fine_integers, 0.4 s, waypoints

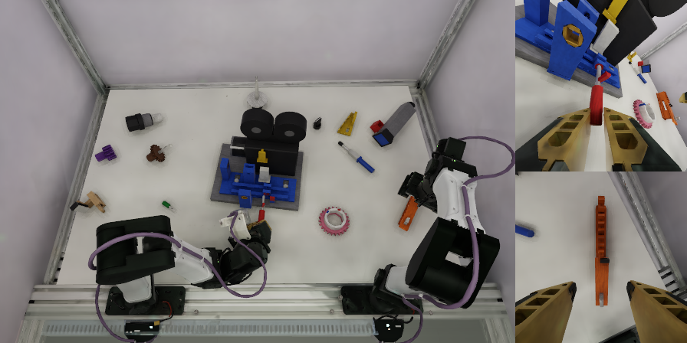R 245 -428 94, 20 -15 -97, -54 -84 2, 63. L 192 5 51, 83 -37 -41, -8 -81 58, 16. Camera -159 -4 966, 49 2 -87, 0 -100 -2
24506,-42805,9443,29068,-8418,3584,6330,19248,498,5138,22231,3003,12372,1555

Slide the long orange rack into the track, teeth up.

24504,-42804,9440,29068,-8416,3585,6306,18961,541,4590,22515,2767,12204,0
